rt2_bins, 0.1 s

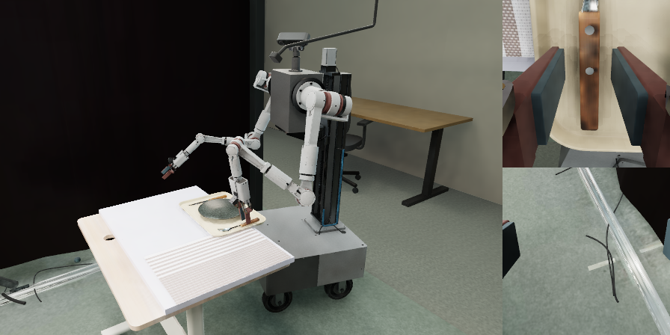R 716 -402 -39, 75 -1 -66, 0 -100 0, 78. L 421 397 37, -18 -6 -98, 34 -94 0, 28. Base. Head 45 49. Camera 789 1739 773, -26 -90 -34, -96 28 0

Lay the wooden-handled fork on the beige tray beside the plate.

0 128 128 128 128 128 128 0 128 131 144 128 129 128 160 128 128 128 128 128
